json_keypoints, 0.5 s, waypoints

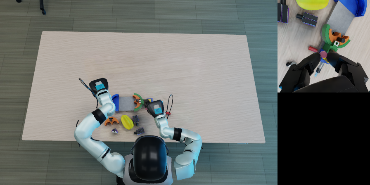R 297 1 140, 21 31 -93, 79 51 35, 12, tips -10 73 124, -9 92 122, -47 42 56. L 352 236 256, -1 1 -100, 98 20 0, 0, tips 8 77 122, 7 83 124, 46 40 54. Camera 59 57 1200, 30 0 -95, 3 -100 1
{"right": {"points": [271.2, -36.1, 251.7, 284.0, -7.1, 134.8, 309.1, 9.2, 146.0], "thumb": [-9.8, 72.6, 124.1], "index": [-8.6, 91.6, 121.8], "middle": [-46.9, 42.3, 55.6]}, "left": {"points": [352.6, 234.1, 376.4, 361.5, 237.6, 256.4, 341.9, 233.6, 256.4], "thumb": [8.1, 76.8, 122.4], "index": [7.5, 83.2, 124.5], "middle": [45.8, 39.6, 54.2]}}

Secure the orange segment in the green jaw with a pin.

{"right": {"points": [350.3, -23.7, 241.4, 341.5, 34.5, 136.4, 361.4, 35.7, 137.3], "index": [-8.7, 91.9, 121.9]}, "left": {"points": [352.7, 234.1, 376.3, 361.6, 237.7, 256.3, 342.0, 233.6, 256.4], "thumb": [8.0, 77.3, 122.0], "index": [7.6, 83.8, 124.8]}}
